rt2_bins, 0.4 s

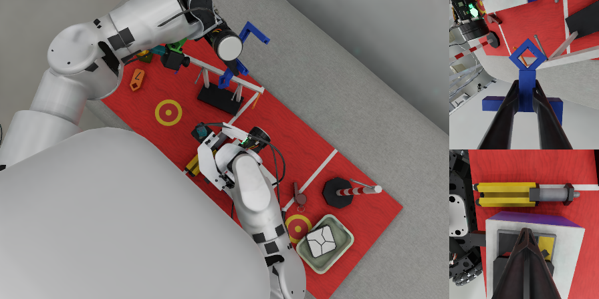R 230 56 87, -2 34 -94, 100 3 -1, 0. L 346 144 209, -3 -58 -81, 26 78 -57, 14. Camera 168 -14 795, 11 11 -99, 69 -72 0

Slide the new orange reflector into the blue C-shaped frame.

0 127 112 128 128 128 128 255 128 128 128 128 128 128 255
